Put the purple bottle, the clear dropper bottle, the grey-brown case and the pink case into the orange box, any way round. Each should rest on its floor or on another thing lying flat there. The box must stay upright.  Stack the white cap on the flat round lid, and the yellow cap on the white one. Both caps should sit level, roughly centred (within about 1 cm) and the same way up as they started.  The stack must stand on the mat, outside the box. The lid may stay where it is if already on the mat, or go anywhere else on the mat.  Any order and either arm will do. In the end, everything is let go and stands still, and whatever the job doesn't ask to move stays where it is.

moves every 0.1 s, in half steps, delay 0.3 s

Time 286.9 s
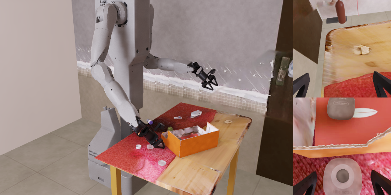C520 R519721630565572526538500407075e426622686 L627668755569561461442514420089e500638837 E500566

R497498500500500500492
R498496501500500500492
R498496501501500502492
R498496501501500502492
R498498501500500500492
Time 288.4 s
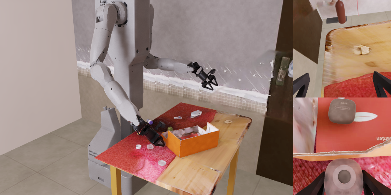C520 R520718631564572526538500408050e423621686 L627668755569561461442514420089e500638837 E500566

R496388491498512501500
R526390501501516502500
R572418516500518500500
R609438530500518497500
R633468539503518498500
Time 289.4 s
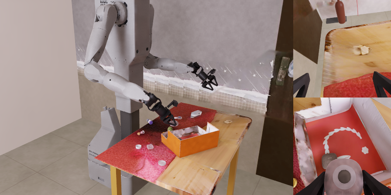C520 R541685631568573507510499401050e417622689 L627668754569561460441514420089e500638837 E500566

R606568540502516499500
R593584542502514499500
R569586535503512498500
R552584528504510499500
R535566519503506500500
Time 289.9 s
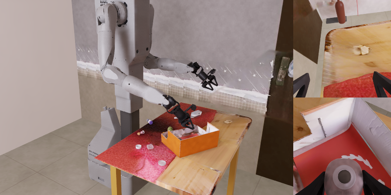C520 R569697639569573494493498400050e444627699 L627668755569561460441514420089e500638837 E500566

R523548507500504500500
R517526502
R514516502
R511510502
R509506498
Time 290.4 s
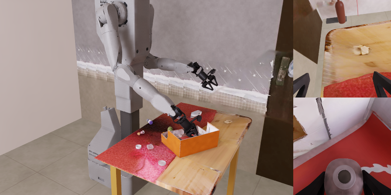C520 R578717645568573491487500401050e462626705 L627668755569561460442514420089e500638837 E500566

R508502501
R507500502
R506496501
R506494501
R504494499
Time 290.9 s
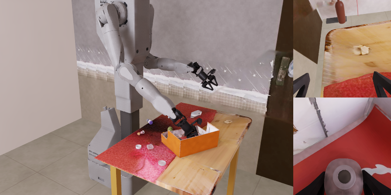C520 R579720644568573491486500401050e467624705 L627668755569561460442514420089e500638837 E500566

R504494499
R504494499
R504494502
R504494502
R503494500
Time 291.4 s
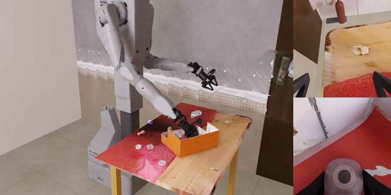C520 R579720644568573491486500401050e468623705 L627668755569561460442514420089e500638837 E500566

R501496502
R501496502
R501496502
R501496502
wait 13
R500496500500502500517
R500496500500502500517
R500498500500500500511
hold
hold
hold
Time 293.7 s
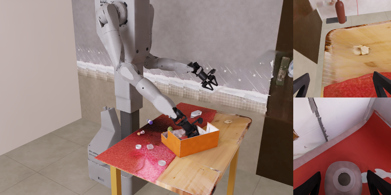C520 R581719644569572490486499401066e468623705 L627668755569561460442514420089e500638837 E500566

hold
R497490500
R497480500
R498460504500500500496
R492452509
R480446523501498504500
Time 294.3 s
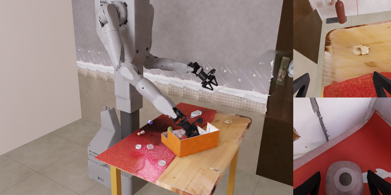C520 R581718645569572490486499401066e466624705 L627668755569561460442514420089e500638837 E500566

R473442541502498506500
R467448573502496506500
R460460596502494509500
R451480618501492512500
R449492634501490512500
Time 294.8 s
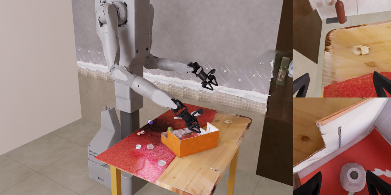C520 R580704651567573491488499401062e454629708 L627668755569561460442514420089e500638837 E500566

R448500640501490512500
R448504640502490513500
R450502636502490513500
R453502636502490513500
R454502638501492512500
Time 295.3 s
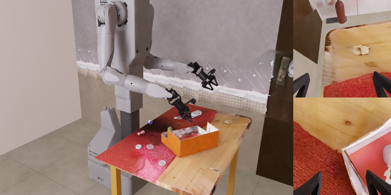C520 R569700680561579496496499400062e436636720 L627668755569561460442514420089e500638837 E500566

R454502638501492512500
R458508633501492512500
R461510623502494509500
R473516596500496507500
R478522580502496506500
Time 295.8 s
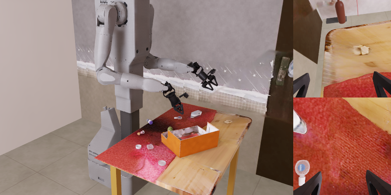C520 R559701714552585501504499400062e425638733 L627668755569561460442514420089e500638837 E500566

R489528551
R499528528e508498534
R504526512e514498525
R506522511
R506514508
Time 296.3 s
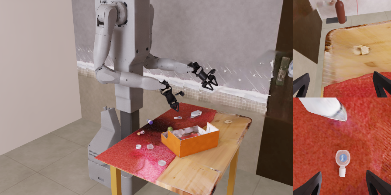C520 R554706734548587504508500400062e422638743 L627668755569561460442514420089e500638837 E500566

R504510502
R506502501
R506496501
R503494500
R503494500
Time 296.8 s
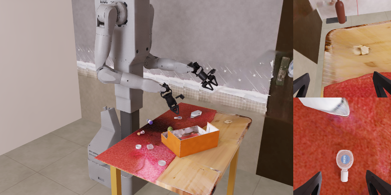C520 R555712735548588503508500400062e424638746 L627668755569561460442514420089e500638837 E500566

R503494500
R502496499
R502496499
R502496499
R500496500
R500496500
R500496500
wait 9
R500496500
hold
hold
hold
hold
R504508499
R509520496
R512526496
R515522496
R513518498
R510510497
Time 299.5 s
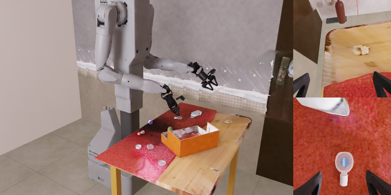C520 R556715735548588503508500400062e425639746 L627668755569561460442514420089e500638837 E500566

R509508498
R509508498
R510508500
R509506498
R507504500
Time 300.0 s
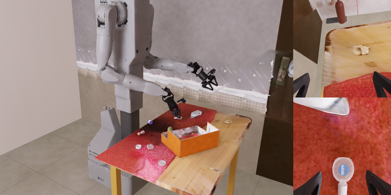C520 R558720734548588504508500400062e429639746 L627668755569561460442514420089e500638837 E500566

R507506500
R504502499
R504498499
R503494498
R504494499
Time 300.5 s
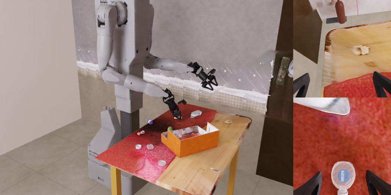C520 R559722735548588504508500400062e431639746 L627668755569561460442514420089e500638837 E500566

R504494499
R503494498
R502496499
R502496499
R502496499
R502496499
R502496499
R502496499
R503496500
R502496499
R500494500
R500496500
hold
hold
R500496500
R500496500
R500494500
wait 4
R500498500498500501495
R500498500498500501495
R499498498500500500492
R500496500500500500492
R500496500500500500492
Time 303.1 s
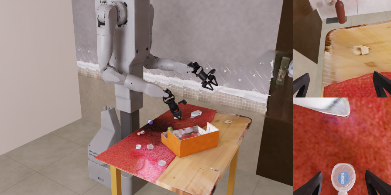C520 R560722735548588503508500400059e431639746 L627668755569561460442514420089e500638837 E500566

R498498501500500500492
R498498501500500500492
R500498500500500500492
R500498500500500500492
R500498500500500500492
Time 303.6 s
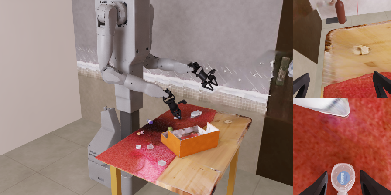C520 R560722734548588503508500400044e431639746 L627668755569561460442514420089e500638837 E500566

R498498501500500500492
R500496503500500500492
R501496502500500500492
R500496500500500500492
R500496500500500500495
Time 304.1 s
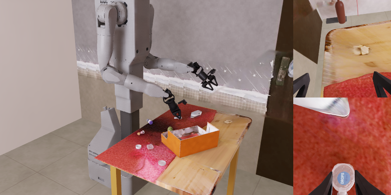C520 R560722734548588503508500400029e431639746 L627668755569561460442514420089e500638837 E500566

R500498500498500501495
R500482500498500501506
R500466497
R500438477
R498422461500502500500
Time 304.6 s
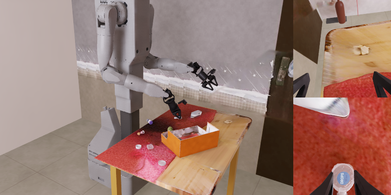C520 R560722734548588503507499400028e431639746 L627668755569561460442514420089e500638837 E500566

R494426419500506500500
R495438388500508500500
R494462364498508501500
R500474349496510501500
R504484346496510501500
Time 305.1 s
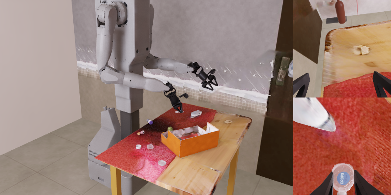C520 R561706726549587503505501400028e429638741 L627668755569561460442514420089e500638837 E500566

R503492352498510501500
R501496353500510500500e529486443
R502494350498510501500e534484442
R503494352497510500500
R507494354497510500500
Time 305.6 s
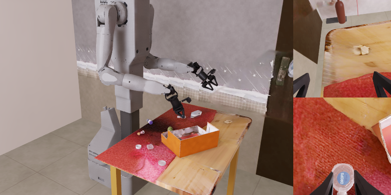C520 R560703691548588499496500400028e432637725 L627668755569561460442514420089e500638837 E500566

R504498351500512500500
R504502351500510500500
R507514361497508500500
R509526373497508500500
R509538403500506500500
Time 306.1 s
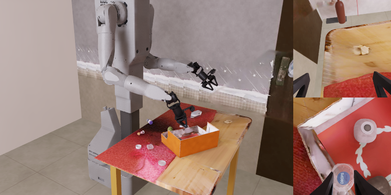C520 R560704656548588494487500401028e442632710 L627668755569561460442514420089e500638837 E500566

R511544429501504502500
R515538461
R514532479
R514522492
R508518494500502500500
